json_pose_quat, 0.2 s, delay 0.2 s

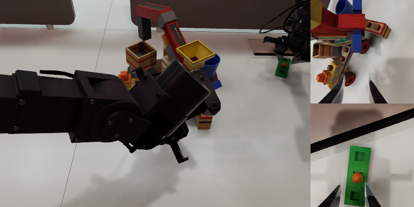R 564 -368 40, 37 -12 -92, -34 -94 -1, 31. L 262 10 148, 72 -22 -65, -67 -44 -60, 33. Camera -74 40 533, 68 -2 -74, 0 -100 2
{"right": {"position": [0.564, -0.368, 0.040], "rotation": [0.029, 0.966, -0.169, 0.195], "gripper": 0.031}, "left": {"position": [0.262, 0.010, 0.148], "rotation": [0.125, -0.749, 0.516, -0.397], "gripper": 0.033}}

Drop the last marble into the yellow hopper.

{"right": {"position": [0.565, -0.372, 0.037], "rotation": [0.036, 0.965, -0.169, 0.196], "gripper": 0.032}}
